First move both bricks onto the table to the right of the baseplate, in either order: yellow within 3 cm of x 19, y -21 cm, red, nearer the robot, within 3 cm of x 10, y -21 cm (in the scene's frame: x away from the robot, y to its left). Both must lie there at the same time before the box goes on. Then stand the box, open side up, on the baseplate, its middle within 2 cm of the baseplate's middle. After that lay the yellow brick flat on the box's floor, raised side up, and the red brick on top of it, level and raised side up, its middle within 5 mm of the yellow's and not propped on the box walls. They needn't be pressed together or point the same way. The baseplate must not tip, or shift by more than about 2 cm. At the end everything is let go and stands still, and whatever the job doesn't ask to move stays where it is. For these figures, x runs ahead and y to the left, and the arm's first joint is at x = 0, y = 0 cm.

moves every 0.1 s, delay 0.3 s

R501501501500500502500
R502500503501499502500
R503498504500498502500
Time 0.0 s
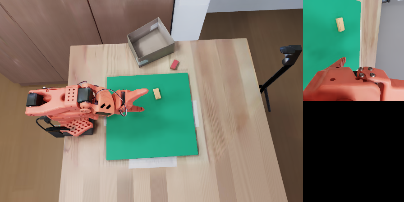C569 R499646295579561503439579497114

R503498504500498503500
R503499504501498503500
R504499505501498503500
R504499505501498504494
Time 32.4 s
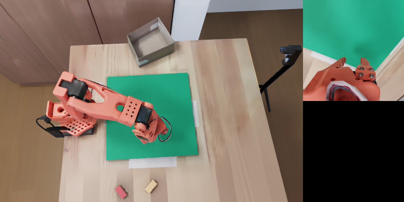C569 R507652280516599495417511445027

R503498522
R501498522502501502500
R501497531502503503500
R501497522
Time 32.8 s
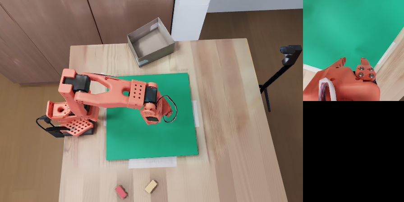C569 R509651291514599499416511448027

R499497522501501502505
R496497531501503503505
R498497523
R496497521501501502500
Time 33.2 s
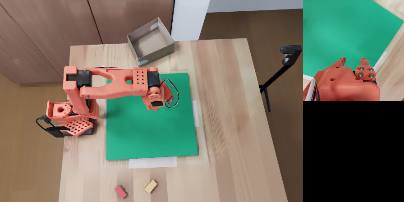C569 R509650300510599501413509452029

R493497531501504503500
R495498523
R493497521500501502500
R489497529500503503500
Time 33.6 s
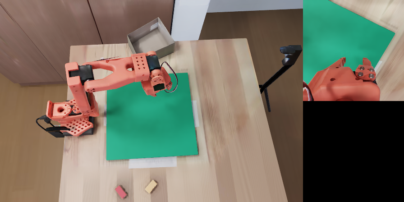C569 R507649312507600502411507455032

R492498522
R491497520499501502500
R486496528499503503500
R489497522
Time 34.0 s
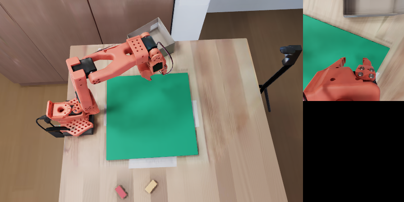C569 R504648320505600502410505457032

R488498520499502501500
R483497525498503502500
R486497520
R489498515
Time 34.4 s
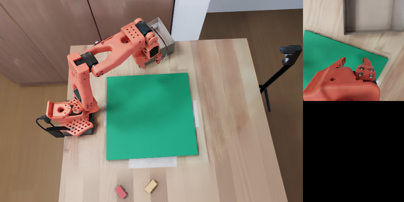C569 R500647328503600500408503461032

R487499516
R487499515500500500500
R490499512
R492499509
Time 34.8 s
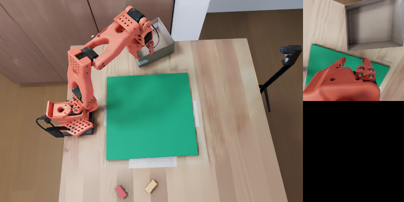C569 R494646337501600499408501462032

R495501508
R497502508
R497503508
R497502508501500500500
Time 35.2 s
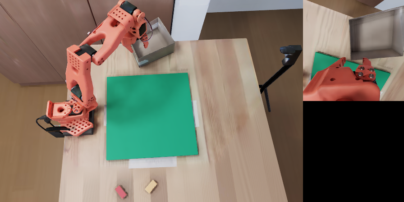C569 R491646341502600499407502463032

R497502507
R498502507
R498501504
R499500502
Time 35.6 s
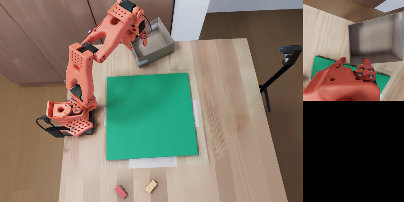C569 R490647343502600499407501463032

R498500502
R498499502
R498500501
R498500501
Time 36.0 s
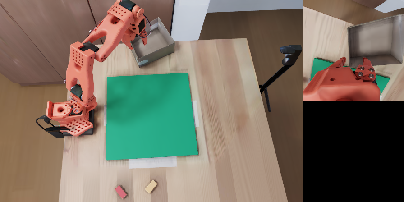C569 R490648344502600499407502463032

hold
hold
hold
hold
R499505501
